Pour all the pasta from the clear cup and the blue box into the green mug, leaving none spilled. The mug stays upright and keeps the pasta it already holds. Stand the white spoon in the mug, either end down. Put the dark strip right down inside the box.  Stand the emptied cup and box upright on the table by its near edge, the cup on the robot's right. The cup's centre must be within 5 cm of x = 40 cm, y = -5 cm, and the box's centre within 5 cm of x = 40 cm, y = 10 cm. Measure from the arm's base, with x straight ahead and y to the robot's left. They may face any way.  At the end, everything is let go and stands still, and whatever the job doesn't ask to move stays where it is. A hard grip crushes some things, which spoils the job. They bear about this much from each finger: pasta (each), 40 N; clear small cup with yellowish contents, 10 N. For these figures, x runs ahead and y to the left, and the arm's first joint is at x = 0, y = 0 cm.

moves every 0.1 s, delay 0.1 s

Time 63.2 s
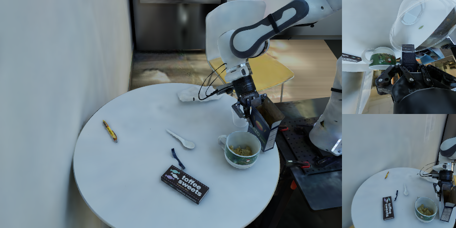C544 R580712451532566431593493537044e655599481

R500512500496499506490
R500512500496500505490
R500512500497500505490
R500511500497500505490
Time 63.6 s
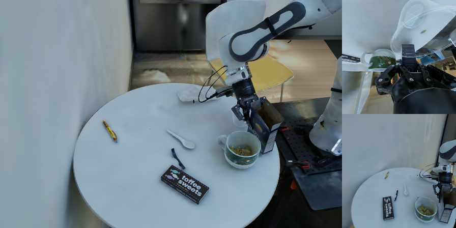C544 R580716451531565431593495537044e653600481

R500510500497500505490
R501509499497500505490
R501507499497499504490
R501505499497499504490
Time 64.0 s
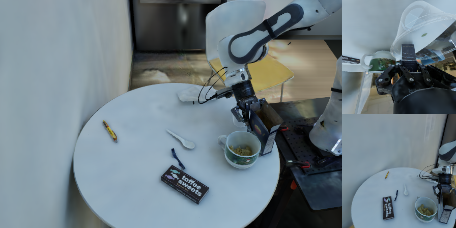C544 R580718451531565431593495537044e652600481

R501504499497499504490
R500503499497499505490
R500503499497499505490
R500503499497500504490
